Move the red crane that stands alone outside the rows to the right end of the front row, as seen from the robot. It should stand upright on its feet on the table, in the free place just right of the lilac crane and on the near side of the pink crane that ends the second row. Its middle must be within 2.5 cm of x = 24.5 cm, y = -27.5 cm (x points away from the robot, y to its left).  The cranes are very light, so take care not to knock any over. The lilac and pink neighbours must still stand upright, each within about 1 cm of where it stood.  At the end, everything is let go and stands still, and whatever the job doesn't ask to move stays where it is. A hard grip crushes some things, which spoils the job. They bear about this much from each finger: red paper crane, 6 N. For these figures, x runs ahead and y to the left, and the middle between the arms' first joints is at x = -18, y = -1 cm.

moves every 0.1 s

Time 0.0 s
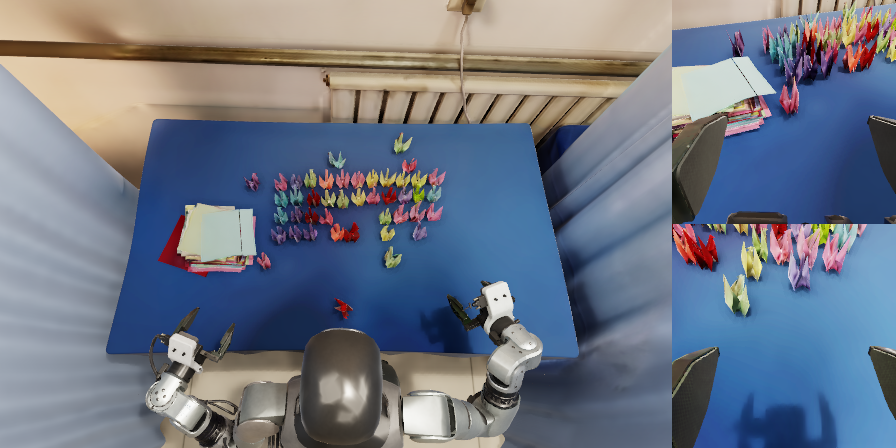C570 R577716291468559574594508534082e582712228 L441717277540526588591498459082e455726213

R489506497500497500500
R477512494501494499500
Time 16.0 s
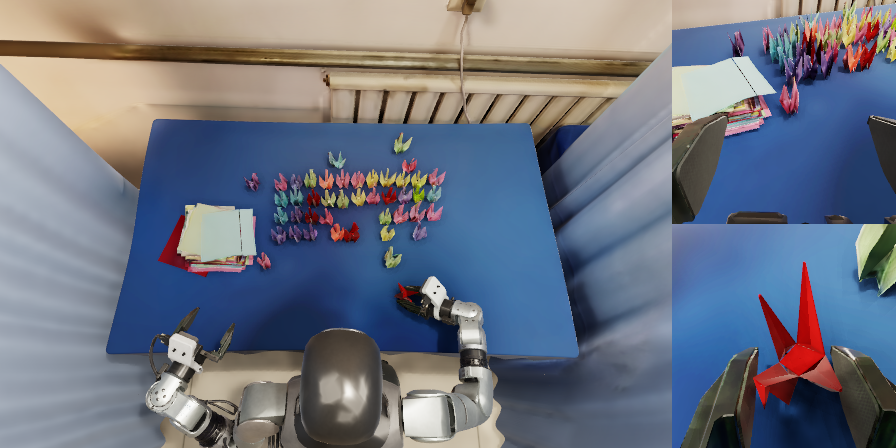C570 R548755294421549538555526580038e577718234 L441717277540526588591497459082e455726213

hold
hold
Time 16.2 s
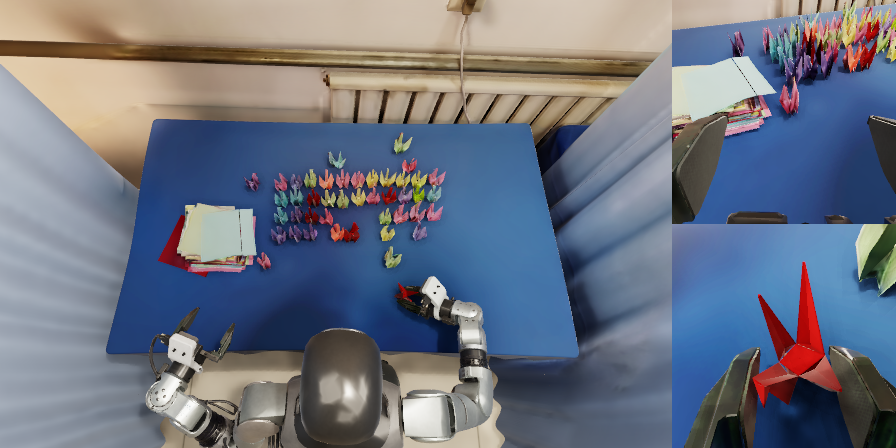C570 R548755294421549538555526580037e577718234 L441717277540526588591497459082e455726213

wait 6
R500485500
R501471500
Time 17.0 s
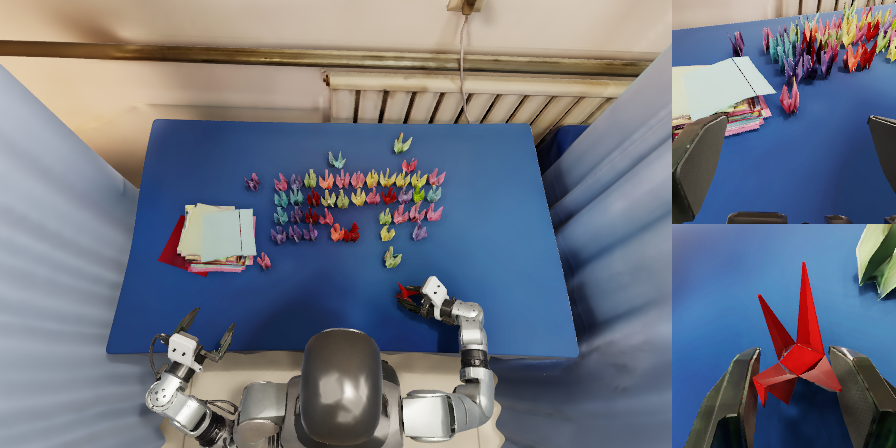C570 R549753294421549538554526580036e578717234 L441717277540526588591497459082e455726213

R500475501
R499487502
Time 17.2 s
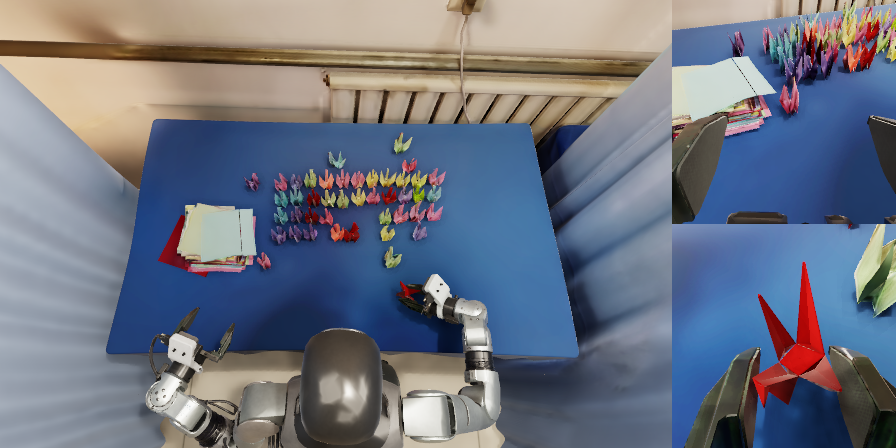C570 R548748294421548538554526580036e580715233 L441717277540526588591497459082e455726213

R500497501
R502499501
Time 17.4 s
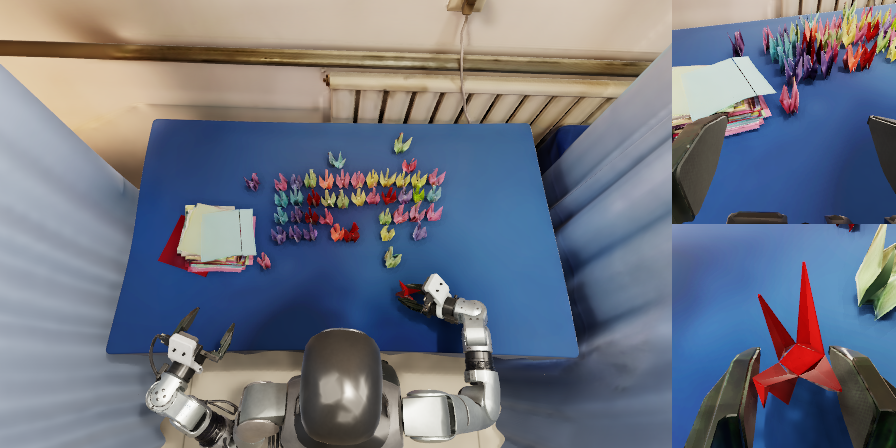C570 R548748294421548538554526580036e580715233 L441717277540526588591497459082e455726213

R502500501
R502500501
R502500501
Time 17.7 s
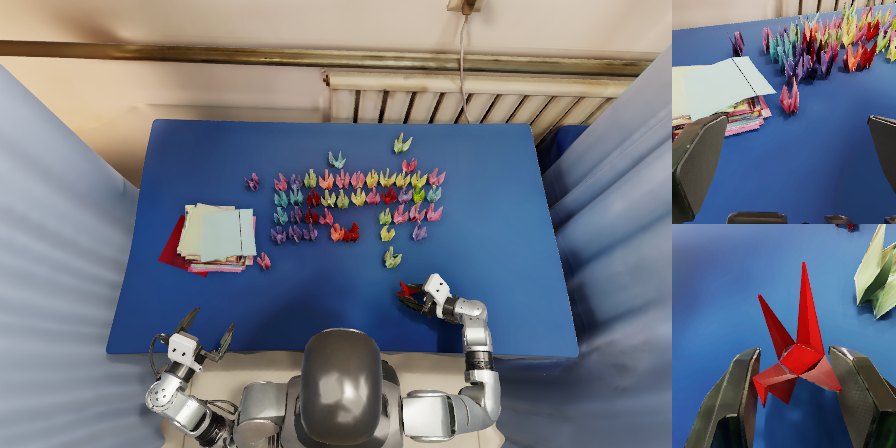C570 R548748294421548538554526580036e580715233 L441717277540526588591497459082e455726213

hold
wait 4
R512499501501506498500
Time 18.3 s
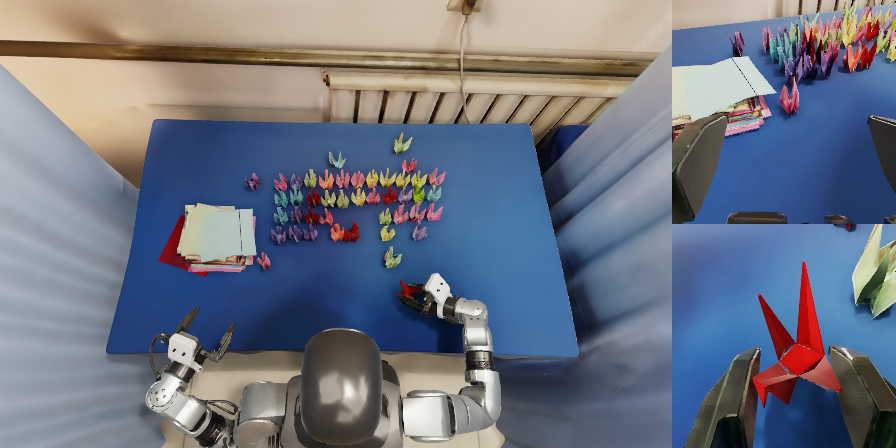C570 R549748294422549539556526579036e580715233 L441717277540526588591497459082e455726213

R523498503502512495500
R536497509503519493500
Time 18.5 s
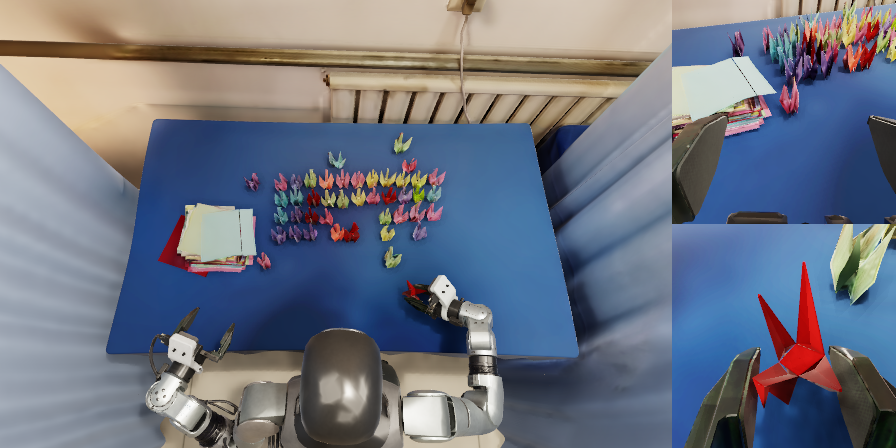C570 R554748295427551546563523574036e580714231 L441717277540526588591497459082e455726213

R542495516504523492500
R548496527504525491500
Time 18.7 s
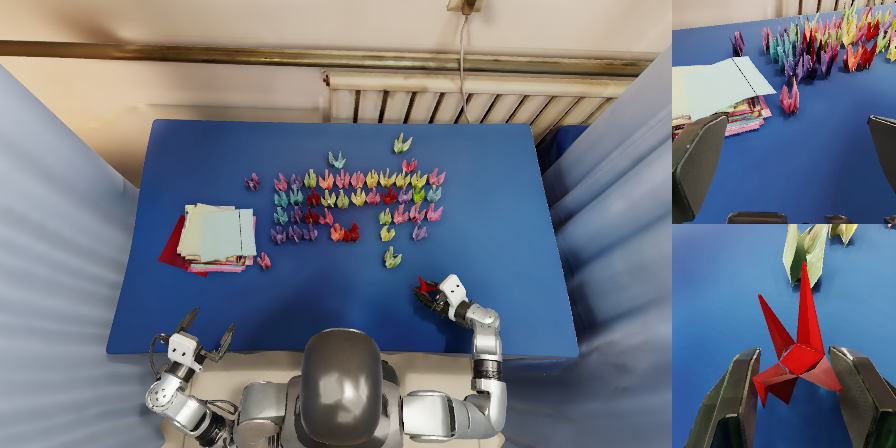C570 R561747298437553557574518565036e581714229 L441717277540526588591497459082e455726213

R550497534504526490500
R546501543503527490500
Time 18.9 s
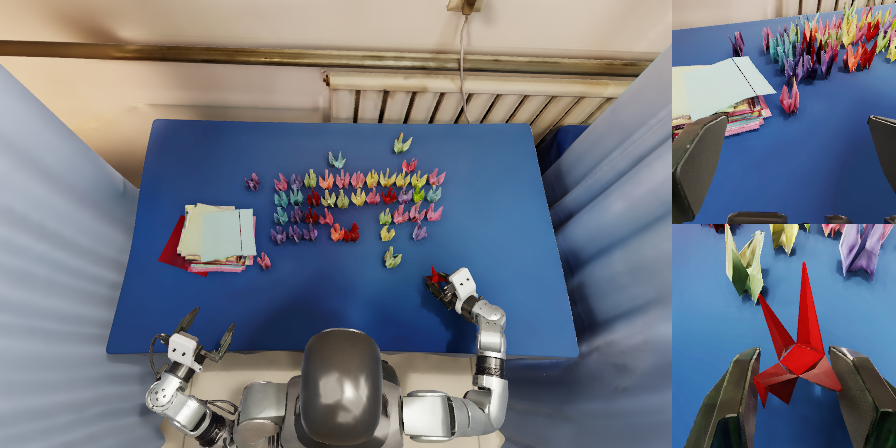C570 R569746306450554568584512553036e581714232 L441717277540526588591497459082e455726213

R541505547502527490500
R528508552502527490500
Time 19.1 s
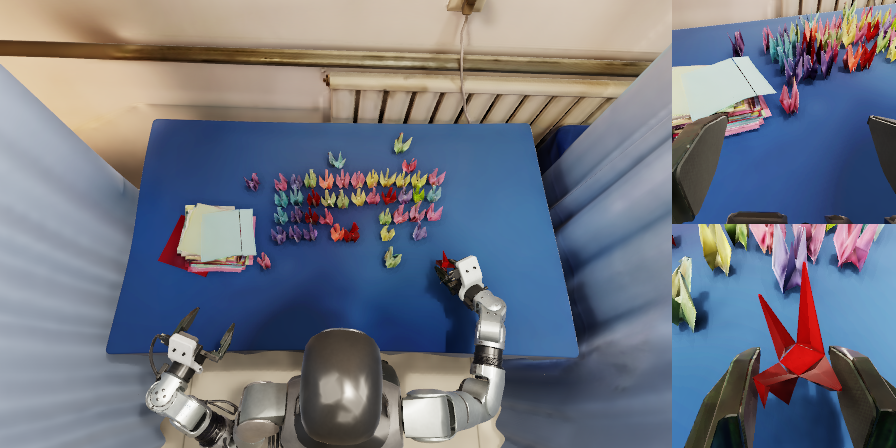C570 R575746316465554577592506538036e579715238 L441717277540526588591497459082e455726213

R519512553501526490500
R510514548500523490500
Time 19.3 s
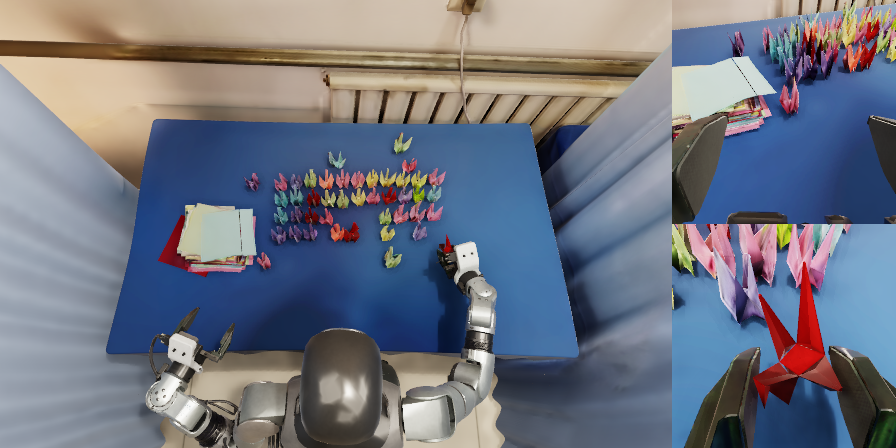C570 R578746326480553582597501523036e576716245 L441717277540526588591497459082e455726213

R506516541499520491500
R502520528498511494500
